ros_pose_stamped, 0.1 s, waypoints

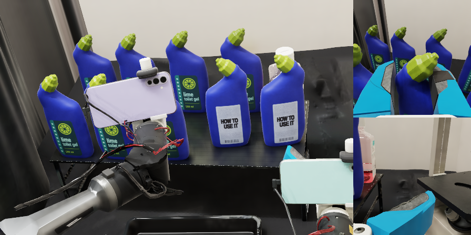R 508 -304 236, 99 -13 0, -13 -99 -3, 141. L 614 61 346, 98 19 -9, 19 -98 0, 56. Camera -268 -199 883, 80 19 -57, 12 -98 -16
right_pose: {position: {x: 0.5084, y: -0.3040, z: 0.2355}, orientation: {x: 0.706, y: -0.057, z: 0.705, w: 0.035}}
right_gripper: {position: 0.1411}
left_pose: {position: {x: 0.6136, y: 0.0610, z: 0.3457}, orientation: {x: -0.734, y: -0.070, z: -0.673, w: 0.066}}
left_gripper: {position: 0.0560}

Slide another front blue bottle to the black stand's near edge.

right_pose: {position: {x: 0.5084, y: -0.3040, z: 0.2360}, orientation: {x: 0.706, y: -0.057, z: 0.705, w: 0.035}}
right_gripper: {position: 0.1412}
left_pose: {position: {x: 0.6147, y: 0.0611, z: 0.3314}, orientation: {x: -0.737, y: -0.071, z: -0.668, w: 0.070}}
left_gripper: {position: 0.0949}
